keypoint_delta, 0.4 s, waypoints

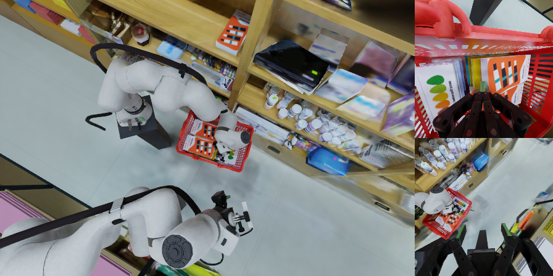R 92 743 -103, 46 88 13, 28 -1 -96, 90. L 64 1249 215, -39 92 -1, -88 -37 30, 0. Camera 782, 0 97 22, 100 0 0

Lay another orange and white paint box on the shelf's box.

R500500500499500504501500496 L514471495426445525469492510
